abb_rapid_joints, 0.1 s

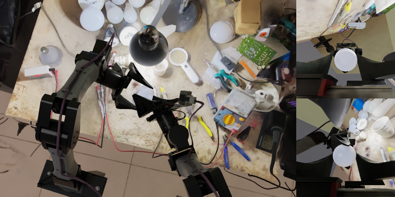R joints 36 103 31 72 -7 59, 331 78 147, 73 69 -1, 35 -38 -85, 75. L joints 2 116 77 -58 63 -49, 332 80 132, -2 -89 -45, 83 -26 49, 86. Camera 122 0 1154, 20 6 -98, 29 -96 0
T_ROB_R: MoveAbsJ [36.3,103.5,30.5,72.2,-7.0,58.6], vmax, fine, tool0;
T_ROB_R: g_MoveTo 74.5;
T_ROB_L: MoveAbsJ [2.2,115.7,76.8,-57.6,62.9,-49.0], vmax, fine, tool0;
T_ROB_L: g_MoveTo 86.3;

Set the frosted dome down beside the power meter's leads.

T_ROB_R: g_MoveTo 64.1;
T_ROB_L: MoveAbsJ [2.5,114.0,76.7,-57.5,63.3,-49.8], vmax, fine, tool0;
T_ROB_L: g_MoveTo 87.0;
